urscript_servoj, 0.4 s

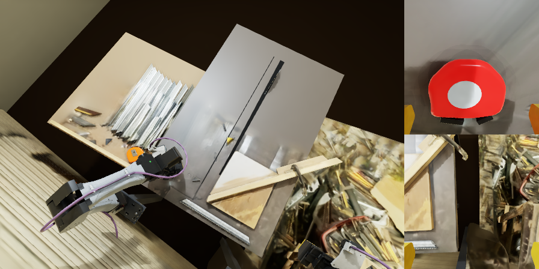R joints -12 77 97 -84 -5 -12, 273 -350 301, 44 0 -90, 3 -100 1, 93. L joints -23 81 44 -47 0 -73, 219 215 44, 10 -5 -99, 76 -65 11, 92. Camera 225 40 1017, 21 14 -97, 55 -83 0
servoj([-0.2054, 1.3488, 1.6913, -1.4672, -0.0934, -0.2139]) # right
rq_move(0) # right
servoj([-0.4020, 1.4212, 0.7751, -0.8124, 0.0043, -1.2684]) # left
rq_move(3) # left

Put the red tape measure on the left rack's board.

servoj([-0.4043, 1.5006, 0.7963, -0.8115, -0.0003, -1.2702]) # left
rq_move(0) # left
